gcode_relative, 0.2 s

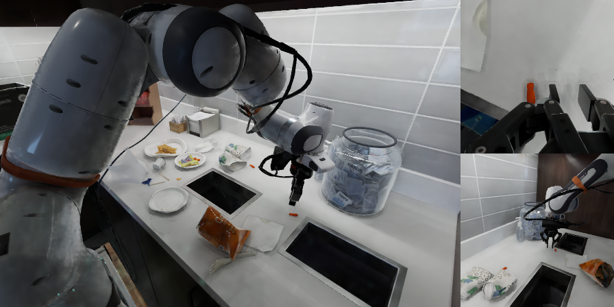R 626 -63 36, -7 8 -99, 87 50 -2, 28. Camera 43 -365 569, 60 64 -48, 72 -69 -2

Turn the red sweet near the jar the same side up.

G91 G1 X-11.7 Y-8.8 Z2.7 A7.3 B3.8 C-3.0 S28.3
